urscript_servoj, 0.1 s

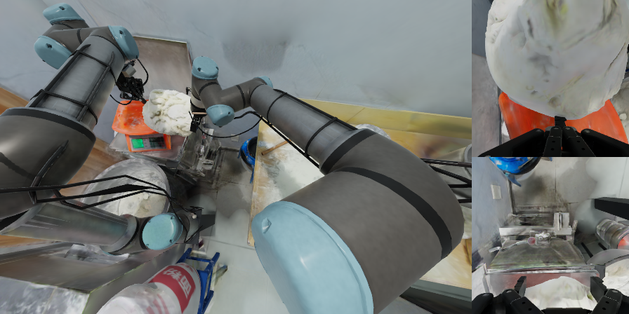R joints 117 -75 95 -122 -73 -50, 467 203 230, 5 35 -93, -98 19 1, 88. L joints 99 -75 80 -92 -97 -63, 561 463 284, -4 -13 -99, -96 29 1, 0. Camera 61 0 770, 39 1 -92, 1 -100 -1
servoj([2.0409, -1.3125, 1.6561, -2.1338, -1.2787, -0.8714]) # right
rq_move(0) # right
servoj([1.7294, -1.3035, 1.4020, -1.6053, -1.6910, -1.1067]) # left
rq_move(255) # left

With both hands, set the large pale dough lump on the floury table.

servoj([2.0075, -1.3547, 1.6927, -2.1307, -1.2640, -0.9118]) # right
servoj([1.6884, -1.3292, 1.4309, -1.6049, -1.7121, -1.1420]) # left
